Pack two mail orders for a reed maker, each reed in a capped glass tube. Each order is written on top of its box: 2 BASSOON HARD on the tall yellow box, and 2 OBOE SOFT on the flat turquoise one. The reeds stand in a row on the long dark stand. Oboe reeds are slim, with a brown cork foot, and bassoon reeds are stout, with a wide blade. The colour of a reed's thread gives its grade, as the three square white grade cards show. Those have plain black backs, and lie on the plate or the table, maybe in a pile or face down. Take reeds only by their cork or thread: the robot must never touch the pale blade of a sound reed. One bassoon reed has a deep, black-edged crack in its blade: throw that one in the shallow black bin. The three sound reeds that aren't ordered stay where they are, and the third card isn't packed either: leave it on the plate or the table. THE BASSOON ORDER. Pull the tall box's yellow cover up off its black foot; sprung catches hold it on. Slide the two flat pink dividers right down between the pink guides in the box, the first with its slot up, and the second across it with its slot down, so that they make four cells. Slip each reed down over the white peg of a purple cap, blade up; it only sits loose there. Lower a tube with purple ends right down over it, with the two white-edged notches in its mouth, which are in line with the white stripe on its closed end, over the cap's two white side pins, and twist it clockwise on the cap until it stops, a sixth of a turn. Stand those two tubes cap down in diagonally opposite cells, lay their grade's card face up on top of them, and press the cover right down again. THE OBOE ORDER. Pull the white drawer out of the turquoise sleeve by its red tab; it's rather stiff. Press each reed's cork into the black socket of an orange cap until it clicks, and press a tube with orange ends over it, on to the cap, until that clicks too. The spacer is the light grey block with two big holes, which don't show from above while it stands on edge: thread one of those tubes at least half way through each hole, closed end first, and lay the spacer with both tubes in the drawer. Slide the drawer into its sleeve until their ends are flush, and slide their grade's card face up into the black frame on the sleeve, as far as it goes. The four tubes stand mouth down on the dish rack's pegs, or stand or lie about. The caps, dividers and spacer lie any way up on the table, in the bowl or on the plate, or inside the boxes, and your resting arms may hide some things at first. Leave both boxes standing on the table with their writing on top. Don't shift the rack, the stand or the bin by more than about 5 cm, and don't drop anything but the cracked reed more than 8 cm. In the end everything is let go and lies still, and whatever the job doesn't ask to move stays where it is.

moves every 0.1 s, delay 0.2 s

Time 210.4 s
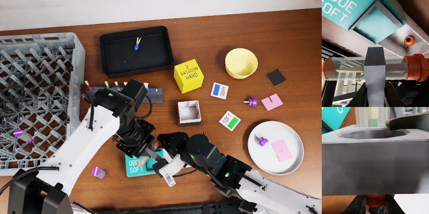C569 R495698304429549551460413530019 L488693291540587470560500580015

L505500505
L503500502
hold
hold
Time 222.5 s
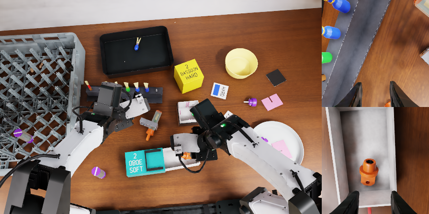C569 R520714297469595499489498599032 L466715335522583552547538420028

R499505492 L487488508508481480500
R499503494 L485489506508482479500
R499501497 L484490504509482479500
L481493500508482479500
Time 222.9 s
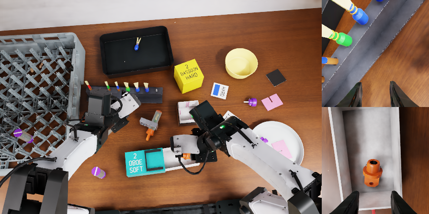C569 R520715296470595497489499599032 L460715337523573564567536435028

L480494498507482478500
L478496496506482478500
L477497495506482477500
L479497495506484477500
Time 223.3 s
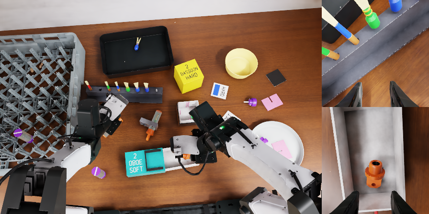C569 R520716295469595497490500599032 L453716337521562575584528453028

L481497496506485477500
L489493503508488479500
L496488509509491481500
L500486511508493483500
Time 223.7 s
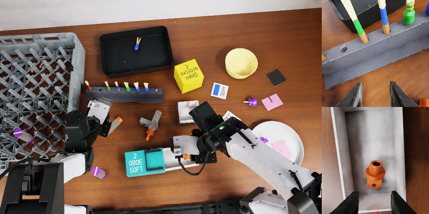C569 R520716295469595497490500599032 L445715336518550585594516471028

L501490511505495486500
L502494511504497489500
L503495511504499492500
L504492512504499493500
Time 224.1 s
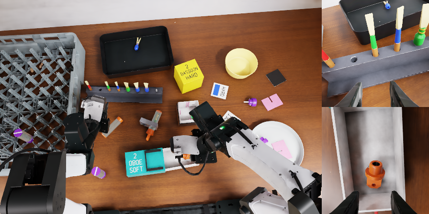C569 R520715295469595497490500599032 L445713339518541589597506478028

L505489514505500494500
L505487517506500494500
L505486518506500495500
L505486514505500496500
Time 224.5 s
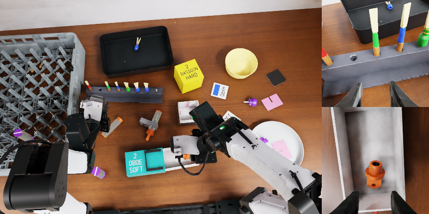C569 R520715295469595497490500599032 L445715341518539590598503480028

L504486512505500497500
L503486511505500497500
L502486510505500497500
L502486510505500498500
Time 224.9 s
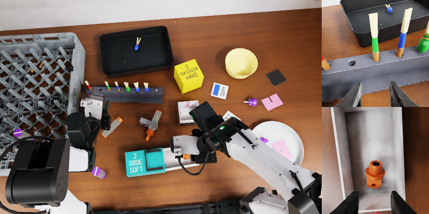C569 R520715295469595497490500599032 L445715342518539590598501480028

L502487510504500498500
L502489508503501498500
L502493505
L502496502
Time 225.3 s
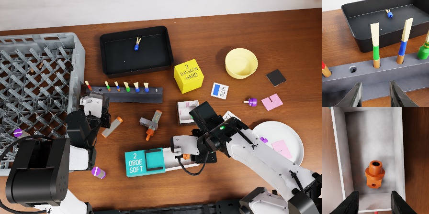C569 R520715295469595497490500599032 L446712344518536592598501480028

L501497500
L501497500
L501497500
L500498500
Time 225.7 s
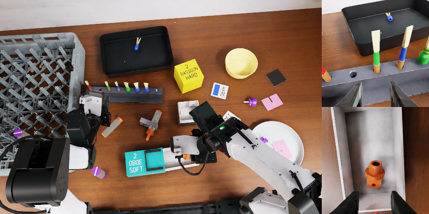C569 R520715295469595497490500599032 L446712344519535592598500480028

L500498501
L500498501
L499498500
hold
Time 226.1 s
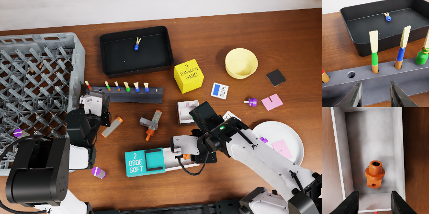C569 R520715295469595497490500599032 L446711344520535592598500479028

hold
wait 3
R499503499 L501501502
R497506499499500501500 L502502505
R497508498 L502503508
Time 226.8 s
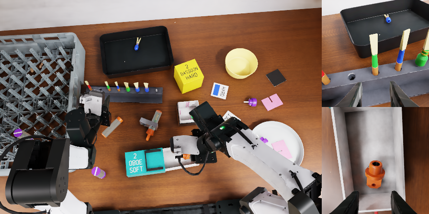C569 R519715296469595497489499599032 L446711344520535592598500479028

R497509497 L502505509
R498508496 L502508506
R498510496497501500500 L501512505
R498511497497501500500 L501513507498499500500
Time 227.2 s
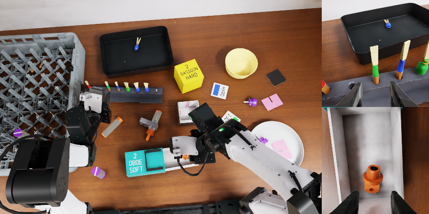C569 R518717296467594499489497599032 L447709347520532592598500478028

R498513496496501500500 L501514508
R498513496496501499500 L501513508
R498513496496501499500 L500511509
R498513496497501499500 L500511510
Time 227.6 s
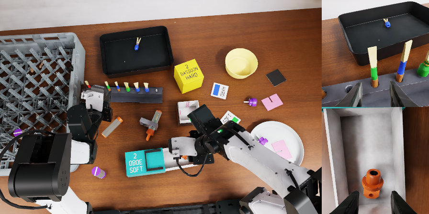C569 R517719296466594499489497599032 L448711349521533592597500478028

R499514496497501499500 L500511509
R499513496497501498500 L500511508
R500513497497501498500 L500511508
R500513498497501498500 L499512509
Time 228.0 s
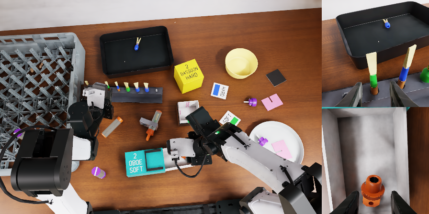C569 R516722295466594499489497599032 L448712352522533592597500477028

R501514499498501497500 L499513509
R502513498498501497500 L499513507
R503510498498501497500 L499512504
R504508498498502497500 L498510502
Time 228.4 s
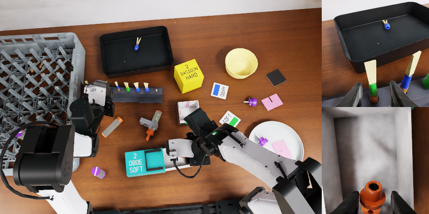C569 R515724296465594499488497599032 L449712354522533592597500476028

R503506499498502497500 L498509502
R503506499498501497500 L498509502
R503506500498501497500 L498508501
R503506500498501497500 L498505501
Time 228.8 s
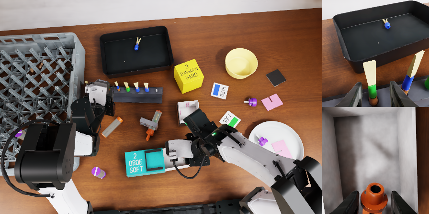C569 R515725295466594498489498599032 L449714354522533592597500477028

R503504501 L499502501
R501501501
hold
hold
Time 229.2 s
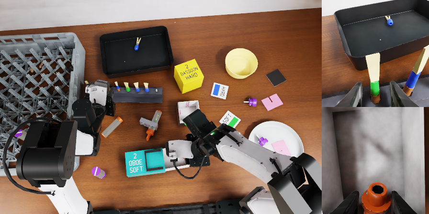C569 R516726295468595497489500599032 L448715355520534592598500479028

hold
hold
R499499502501500500495 L500500500500501500495
R499499502501500501495 L500500500500501500495
R499499501500500500492 L500500499500501500492
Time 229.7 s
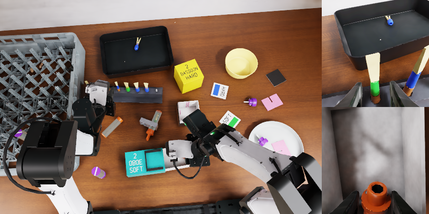C569 R516726295468595497490500599031 L448715355520534592598500479026

R499499501500500501492 L499500499500500501492
R499498501501500501492 L499500499500500501492
R499498501500500501492 L499500499500500501493
R499499501500500501495 L499500499500500500494
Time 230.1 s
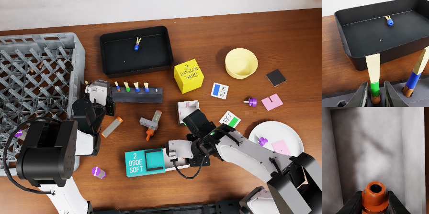C569 R516726295468595497490500599025 L448715355520534592598500479014

R499499501500500501495 L500500499500500500495
R499498501500500501506 L500500499500500500495
L500500499500500500495
L500500499500500500495
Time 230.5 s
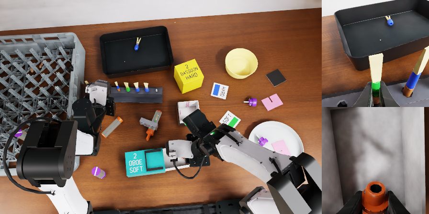C569 R516726295468595497490500599025 L448715355520534592598500479007

L500501499500500500495
L500500499500500500506
hold
hold
hold
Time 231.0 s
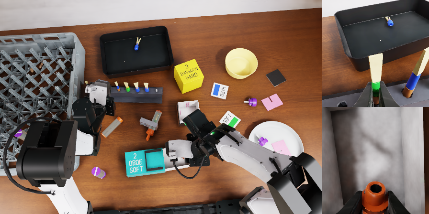C569 R516726295468595497490500599025 L448715355520534592598500479007

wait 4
R493495501501495501500
R486490502502490502500
R484492501502487502500
R487498496501486501500
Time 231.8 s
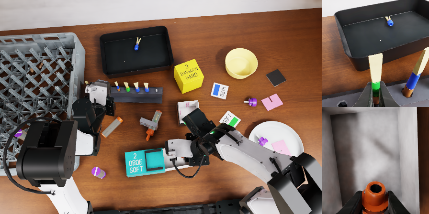C569 R514724296466594498488498599025 L448715355520534592598500479007

R493504493499490499500
R497507492498492498500
R498509492498493498500
R499511491498493498500
